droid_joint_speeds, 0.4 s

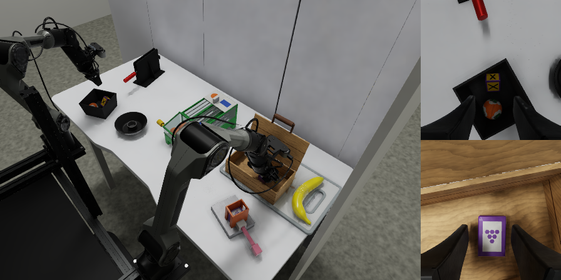R joints 0 112 -67 -13 28 18, 427 -309 44, 39 -5 -92, -14 -99 0, 46. L joints 36 74 -48 -10 54 44, 231 422 152, 28 -1 -96, -3 -100 0, 43. Camera -122 -603 836, 48 49 -73, 72 -70 0

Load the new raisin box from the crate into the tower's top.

[0.00, 0.00, 0.00, 0.00, 0.00, 0.00, 0.54, 0.00, 0.00, 0.00, 0.00, 0.00, 0.00, 0.57]
